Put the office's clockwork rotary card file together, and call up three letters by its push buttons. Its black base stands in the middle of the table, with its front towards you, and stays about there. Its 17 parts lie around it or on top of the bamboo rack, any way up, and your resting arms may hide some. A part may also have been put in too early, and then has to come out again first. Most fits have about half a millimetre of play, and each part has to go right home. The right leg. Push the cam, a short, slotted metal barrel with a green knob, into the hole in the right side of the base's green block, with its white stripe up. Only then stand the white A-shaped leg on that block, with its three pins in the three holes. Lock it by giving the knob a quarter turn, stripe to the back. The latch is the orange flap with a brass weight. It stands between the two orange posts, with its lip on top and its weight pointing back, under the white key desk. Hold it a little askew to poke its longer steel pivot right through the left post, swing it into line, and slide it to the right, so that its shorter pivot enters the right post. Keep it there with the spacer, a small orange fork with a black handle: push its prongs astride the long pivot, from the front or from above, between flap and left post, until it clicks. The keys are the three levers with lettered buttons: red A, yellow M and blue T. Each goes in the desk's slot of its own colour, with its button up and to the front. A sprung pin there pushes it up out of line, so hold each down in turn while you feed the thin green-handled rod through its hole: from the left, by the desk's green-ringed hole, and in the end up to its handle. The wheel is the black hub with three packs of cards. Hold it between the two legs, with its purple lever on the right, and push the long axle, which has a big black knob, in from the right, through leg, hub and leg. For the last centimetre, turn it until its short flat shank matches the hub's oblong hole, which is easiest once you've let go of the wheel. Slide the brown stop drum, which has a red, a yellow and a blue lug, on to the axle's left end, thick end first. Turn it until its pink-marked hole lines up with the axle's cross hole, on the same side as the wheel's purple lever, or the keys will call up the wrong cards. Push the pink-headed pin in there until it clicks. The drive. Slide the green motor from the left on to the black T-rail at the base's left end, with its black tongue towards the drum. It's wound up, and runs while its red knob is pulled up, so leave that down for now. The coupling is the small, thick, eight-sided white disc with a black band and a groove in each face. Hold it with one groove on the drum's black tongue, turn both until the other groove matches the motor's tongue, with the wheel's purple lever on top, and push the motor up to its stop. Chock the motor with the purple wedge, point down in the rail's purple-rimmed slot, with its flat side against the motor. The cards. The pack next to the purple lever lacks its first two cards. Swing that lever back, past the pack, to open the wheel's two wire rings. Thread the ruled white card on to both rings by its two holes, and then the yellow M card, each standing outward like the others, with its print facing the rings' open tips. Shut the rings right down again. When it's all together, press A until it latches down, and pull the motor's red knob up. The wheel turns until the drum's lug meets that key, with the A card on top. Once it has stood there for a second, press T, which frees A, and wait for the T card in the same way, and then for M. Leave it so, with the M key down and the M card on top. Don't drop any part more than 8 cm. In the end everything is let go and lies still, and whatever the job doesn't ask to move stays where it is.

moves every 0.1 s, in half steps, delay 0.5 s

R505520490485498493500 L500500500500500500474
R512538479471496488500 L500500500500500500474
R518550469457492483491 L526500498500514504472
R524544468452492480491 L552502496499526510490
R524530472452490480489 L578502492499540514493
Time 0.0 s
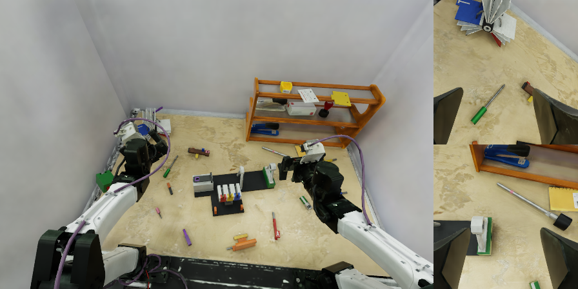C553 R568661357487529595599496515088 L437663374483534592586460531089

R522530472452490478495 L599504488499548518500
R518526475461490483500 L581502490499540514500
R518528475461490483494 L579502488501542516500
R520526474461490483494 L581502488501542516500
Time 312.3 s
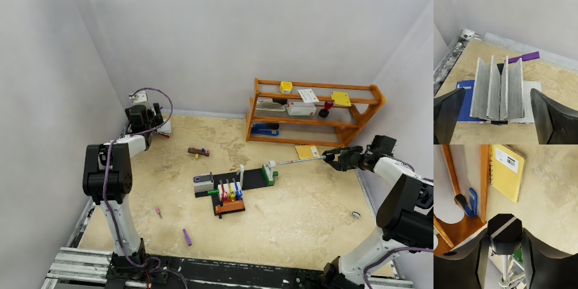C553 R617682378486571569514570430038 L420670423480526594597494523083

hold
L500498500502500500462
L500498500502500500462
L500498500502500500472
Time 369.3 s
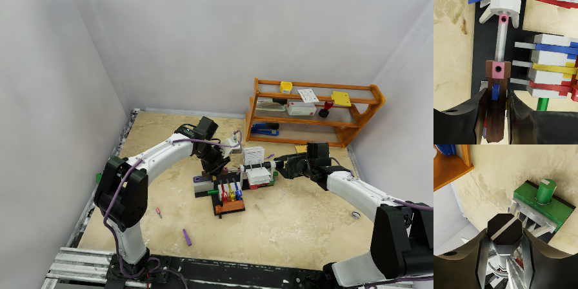C553 R563681367478573565513568428038 L503679355557582507527490404023

R488500495 L596496523510506471490
R490500495 L596496525510506471490
R490500495 L596496525510508471490
R490500495 L596496523510508471490
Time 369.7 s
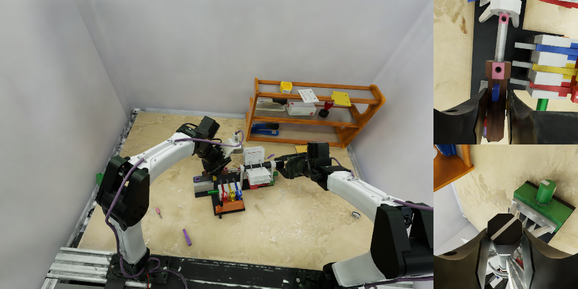C553 R563681367478573565513568428038 L503679355556583507527489404023

R490500495 L596496525510508471490
R488500495 L596496523510508471490
R490500495 L596496525510508471490
R490500495 L596496523510508471490
R488500495 L596496525510508471490
R490500495 L596496525510508471490
R488500495 L500500500500500500490
R488500495
R490500495 L504500500
R492500495 L508502499
R494500496 L510502501
R494500496 L510502501
R494500496 L510502501
R494500496 L510502501
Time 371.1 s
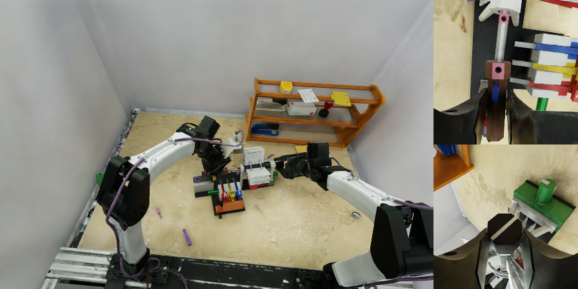C553 R562681367478573565513568428038 L503679355555583506527489404023

R494500496 L510502501
R494500496 L510502501
R494500496 L508502501
R494500496 L506504504501504490490
R494500496 L507506508503510484490
R494500496 L508506505503510484490
R494500496 L508504503503510484490
R494500496 L510504503503510488490
R494500496 L512504501503510488490
R494500496 L512504501503510490490
R494500496 L512504501503510490490
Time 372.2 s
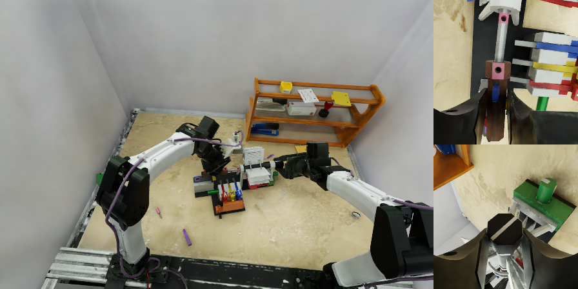C553 R562681367478573565513568428038 L503679355556583506526489404023

R494500496 L512506503501508490490
R494500496 L510506503501508490490
R494500496 L510506505501508490490
R494500496 L509506507501508490490
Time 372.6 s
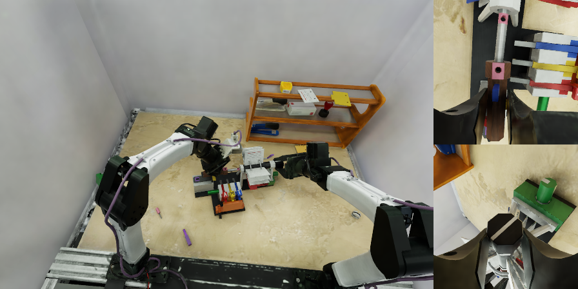C553 R562681367478573565513568428038 L503679355557582506526489404023

R494500496 L511506507501508490490
R494500496 L511504507501506490490
R494500496 L511504507501506492490
R494500496 L511502507501506492490
R494500496 L511500507501506492490
R496500496 L512500505501506492490
R496500496 L512500505501506492490
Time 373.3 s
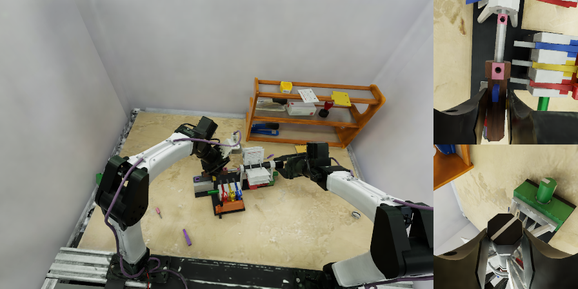C553 R562681367478573565513568428038 L503679355558581505525489404023

R496500496 L512498503501504492490
R496500496 L512500501501504492490
R496500496 L512502501499504492490
R496500496 L514502501500504494490
R496500496 L516504501500504494490
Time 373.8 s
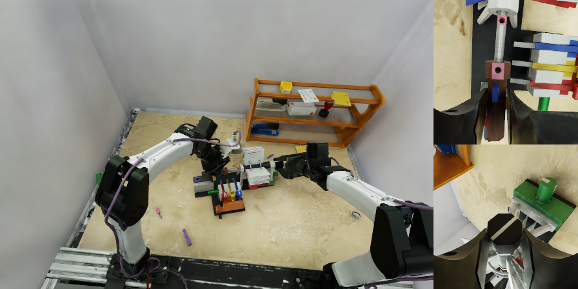C553 R562681367477573565513568428038 L503679355559581505524489403023

R496500496 L520498502500504494490
R496500496 L524494504498504494490
R496500496 L529488506500504494490
R496500496 L535482507500504494490
R496500496 L533482508502504494490
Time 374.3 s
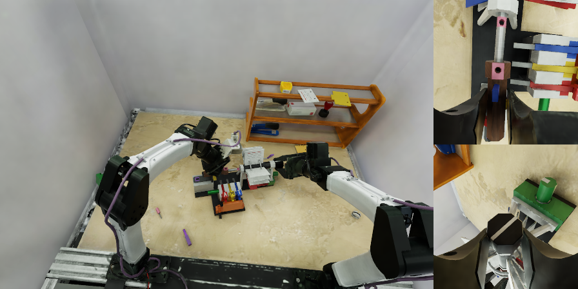C553 R562681367477573565513568428038 L503679355559581505524489403023

R496500496 L533482508501504492490
R496500496 L533482508503504492490
R496500496 L533482508503504492490
R496500496 L533482508503504492490
R496500496 L533482508503504492490
R496500496 L533482508503504492490
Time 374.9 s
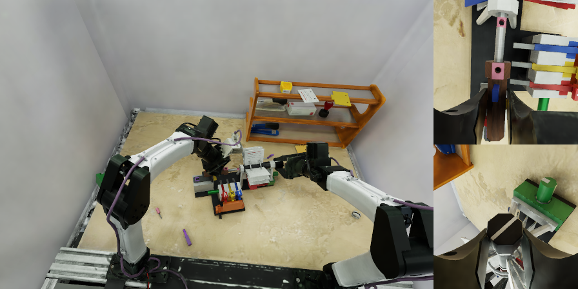C553 R562681367477573565513568428038 L503679355558581504524488404023

R496500496 L533482508503504492490
R496500496 L533482508503504492490
R496500496 L533482508503504492490
R496500496 L533482508505504492490
R496500496 L533482508505504492490
R496500496 L533482508505504492490
R496500496 L529488506503506492490
R496500496 L526494502503508492490
R496500496 L526494502503508492490
R496500496 L529490506504508494490
R496500496 L533488510504508496490
R496500496 L531488510504504494490
R496500496 L531486510504502494490
R496500496 L531488508505500492490
R496500496 L531488508505500492490
R496500496 L535486507505504492490
R496500496 L541484509505506492490
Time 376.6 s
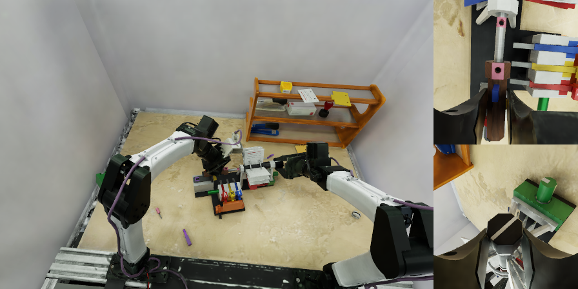C553 R562681367477573565513568428038 L503679355558582503523487404023

R496500496 L541484509505506492490
R496500496 L541484509505504492490
R496500496 L541484509505504492490
R496500496 L541484509507504491490
R496500496 L541484509505504492490
R496500496 L541484509505504490490
R496500496 L539484509505504490490
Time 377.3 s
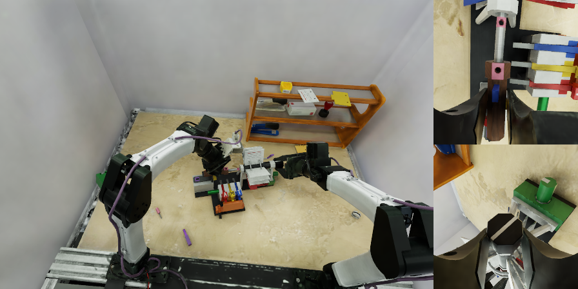C553 R562681367477573565513568428038 L503679355557582502523486404023

R496500496 L539484509505504490490
R496500496 L541484509505504490490
R496500496 L541484509505504490490
R496500496 L541484509505504490490
R496500496 L541484509505504490490
R496500496 L541484509505504490490
R496500496 L500500500500500500490
R496500496
R496500496
R496500496
R496500496
R496500496
R496500496
R496500496
R496500496
R496500496 L500500502502502496490
R496500496 L498500504505506492490
R496500496 L502500504505506492490
R496500496 L508498503505506492490
R496500496 L510496503505506492490
R496500496 L510494503504504494490
R496500496 L512494503504504494490
R496500496 L512494503
R496500496 L516494503
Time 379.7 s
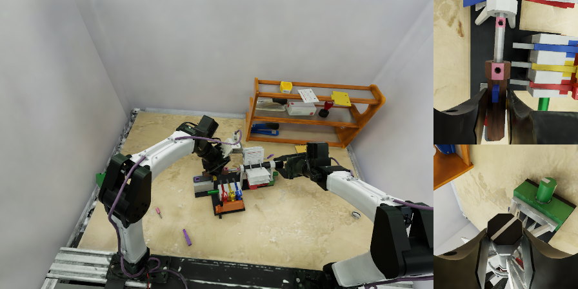C553 R562681367477573565513568428038 L504679356559581502522487403023

R496500496 L520494504
R496500496 L518494503
R496500496 L516494503
R496500496 L514494503
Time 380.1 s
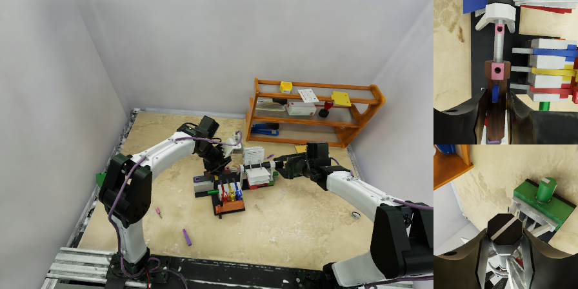C553 R562681367477573565513568428038 L505679356560580503520488403023

R496500496 L512496503
R496500496 L510496501494498502490
R496500496 L508496501494498504490
R496500496 L506496502494498504490
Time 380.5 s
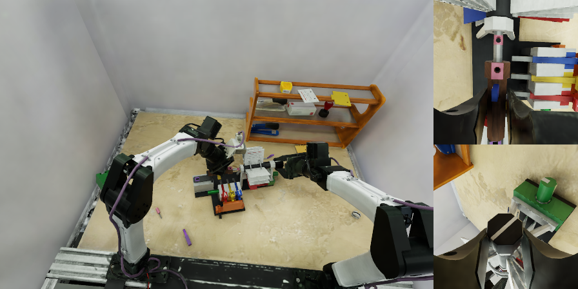C553 R562681367477573565513568428038 L508679356562578504518490402022

R496500496 L506496500494496504490
R496500496 L502496500494496504490
R496500496 L502496500494496504490
R496500496 L506496502494496504490
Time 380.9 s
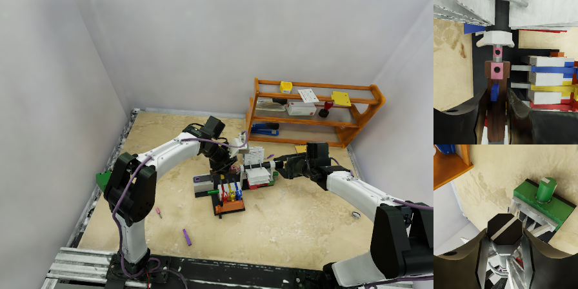C553 R562681367477573565513568428038 L512679357563578503517490402022

R496500496 L506496502494496504490
R496500496 L506496502494496504490
R496500496 L504496500494496504490
R496500496 L506496502496498504490
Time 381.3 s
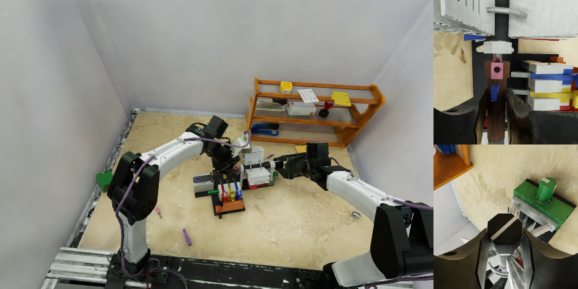C553 R562681367477573565513568428038 L514679357563578503517490402022

R496500496 L510496501
R496500496 L510496501
R496500496 L510496501
R496500496 L510496503
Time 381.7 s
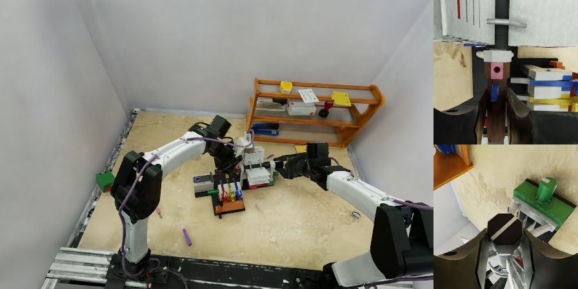C553 R562681367477573565513568428038 L516679358563578503517489402022

R496500496 L510496501
R496500496 L510496503
R496500496 L510496503
R496500496 L510496503
